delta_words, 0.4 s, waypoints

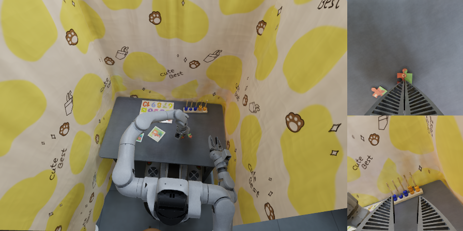R 310 1171 563, -8 17 98, 91 41 0, 47. L 111 1362 686, 10 98 17, -87 0 49, 0. Camera 1384, 2 84 54, 100 -2 0

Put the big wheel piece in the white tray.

R right 0 L left 15 down 5 near 25 tipaway 0
